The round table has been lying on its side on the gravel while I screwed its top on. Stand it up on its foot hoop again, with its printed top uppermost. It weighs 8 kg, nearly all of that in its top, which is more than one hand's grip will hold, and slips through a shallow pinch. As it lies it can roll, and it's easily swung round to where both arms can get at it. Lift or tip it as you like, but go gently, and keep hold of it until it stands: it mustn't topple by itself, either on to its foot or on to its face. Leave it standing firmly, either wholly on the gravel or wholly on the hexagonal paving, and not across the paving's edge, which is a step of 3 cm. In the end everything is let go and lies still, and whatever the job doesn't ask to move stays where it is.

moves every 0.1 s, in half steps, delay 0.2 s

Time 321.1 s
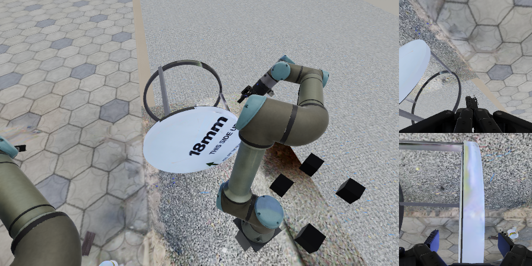C551 R557693450439578484524498403081 L336655359521570568404500529001

R523522505498500506500
R523524505498502506500
R521526504497500505500
R524526503498500506500
R521528504497500508500
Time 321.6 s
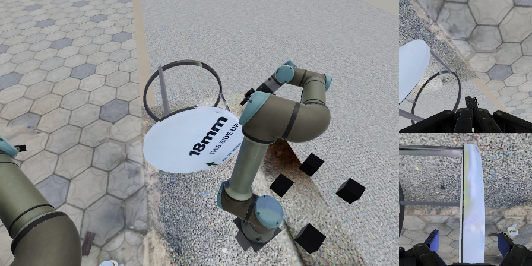C551 R562699451436575483524498403081 L336655359521570568404500529001

R523528505497500508500
R521528504497500508500
R524526503498500506500
R521524504498500506500
R519526503497500505500
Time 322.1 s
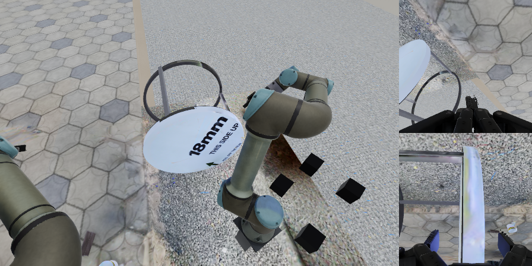C551 R566704452432571482524499403081 L336655359521570568404500529001

R518526505498500506500
R519528503498502506500
R519528503497502508500
R519530503497500508500
R519530503497500508500
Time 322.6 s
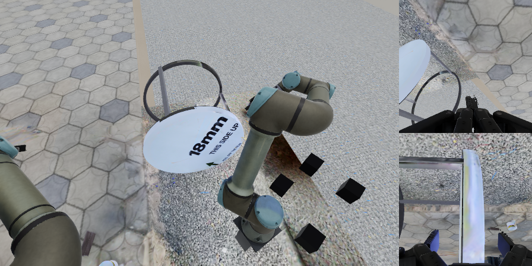C551 R570709453428567482523498403081 L336655359521570568404500529001

R520530506498500506500
R518526505498500506500
R517528503498500506500
R516528501498500506500
R516530501497502508500
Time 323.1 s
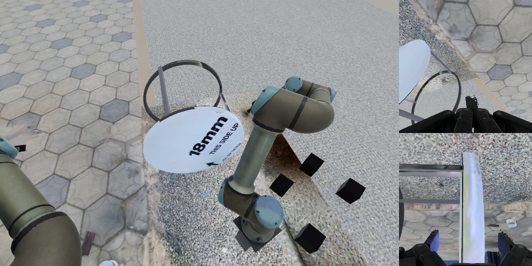C551 R574715454425563480524498403081 L336655359521570568404500529001

R515530502497500508500
R517532503497500508500
R515532502498500506500
R516532501498500506500
R513528501498500506500
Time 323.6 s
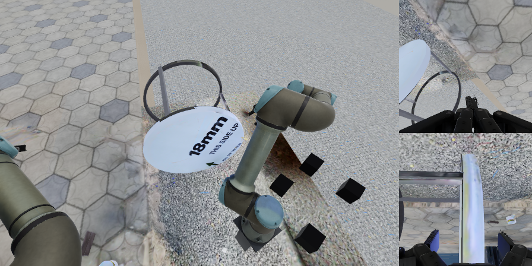C551 R577723455421558480524498403081 L336655359521570568404500529001

R513530501498500506500
R512530503498502506500
R511532502498502506500
R511534502497500508500
R512534500497500508500
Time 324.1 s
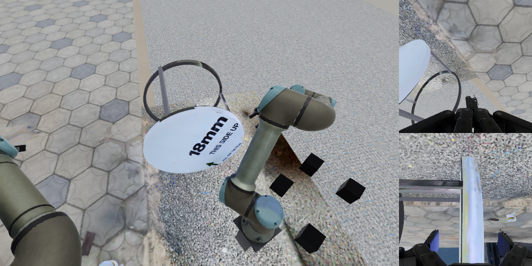C551 R579728455419554479523498403081 L336655359521570568404500529001

R513534501497500508500
R512532500498500506500
R511530502
R509530501498500506500
R507532500498500506500
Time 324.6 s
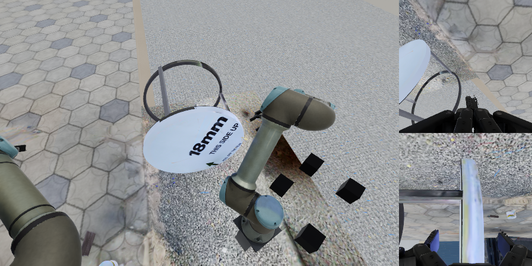C551 R581735455416550478524498403081 L336655359521570568404500529001

R507534500497500508500
R506534499498500506500
R507534500498502506500
R506534499498502506500
R506536499497500508500
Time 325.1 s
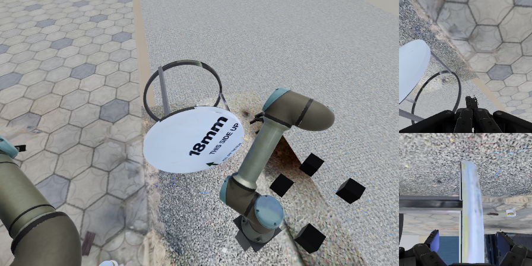C551 R582742456413545478524499403081 L336655359521570568404500529001

R506532499498500506500
R503530499498500506500
R499532497497500505500
R495536497497500505500
R495534497498500506500
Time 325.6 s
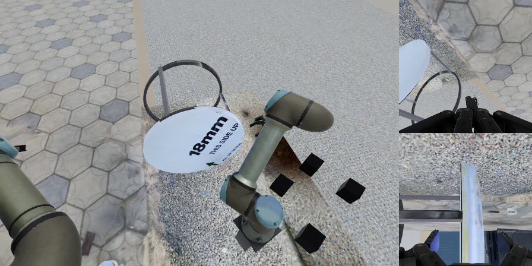C551 R583749456411540478524498403081 L336655359521570568404500529001

R495534497498500506500
R495536497498500506500
R497534498498500506500
R497530498
R492526495500500504500
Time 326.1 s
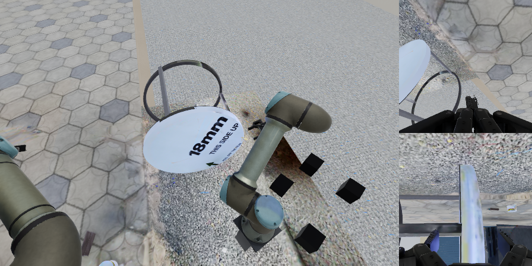C551 R581757455410536477524498403081 L336655359521570568404500529001

R489520495
R484520495498500503500
R486518496
R487518494
R490514494
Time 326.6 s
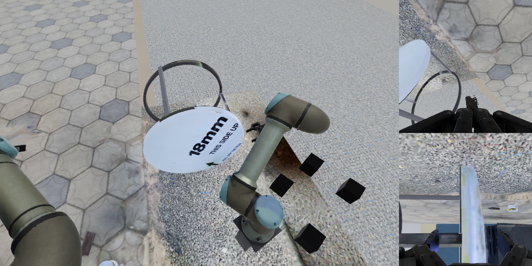C551 R579761455409534477524498403081 L336655359521570568404500529001

R490514494499500502500
R490512496
R492512497
R493510496499500502500
R496510495
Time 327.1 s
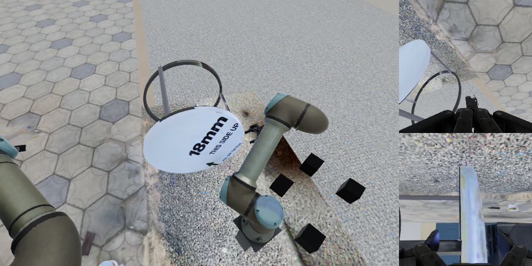C551 R577763454409533477524498403081 L336655359521570568404500529001

R493508496
R493506496
R493506496
R493504496
R495504497
